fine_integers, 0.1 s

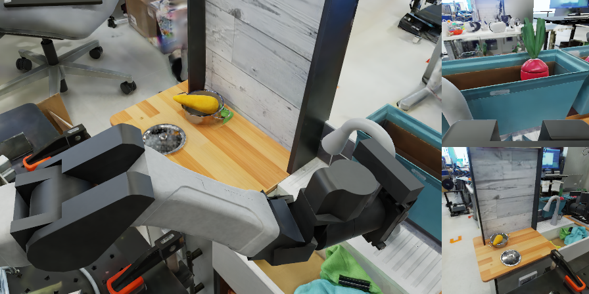R 689 -251 98, 96 -19 -19, -20 -98 -2, 11. Camera 238 -378 626, 43 56 -71, 79 -61 0
68938,-25077,9759,23277,-2570,19186,1064

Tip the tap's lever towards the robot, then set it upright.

69175,-25157,8009,23480,-2937,18486,610
